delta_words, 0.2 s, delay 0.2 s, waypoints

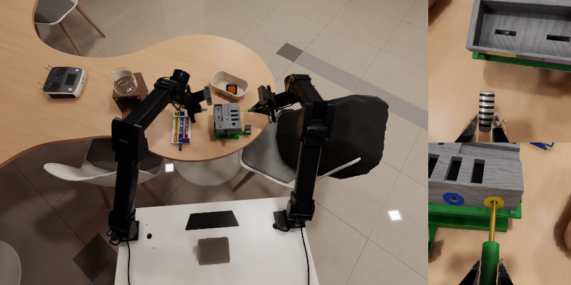R 167 850 612, -84 54 2, -3 -8 100, 14. L -70 842 606, 49 85 21, 16 15 -98, 11. Camera 927, -1 88 47, 100 1 0

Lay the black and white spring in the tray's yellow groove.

R left 1 tipaway 0 close 14 L left 25 up 10 away 15 tipnear 2 ccw 19 tipright 2 close 4
